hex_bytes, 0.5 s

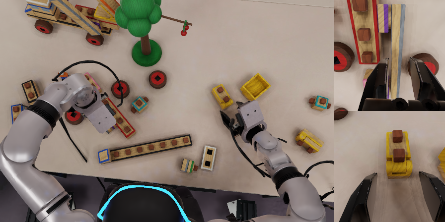R 177 887 252, -42 50 75, 87 1 48, 48. L -196 856 235, -1 100 -4, -77 -3 -64, 25. Camera 917, 0 96 27, 100 0 0

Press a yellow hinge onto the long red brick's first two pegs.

7FE7FA80E8008008006E88037FD7FD7FD7FF800B47
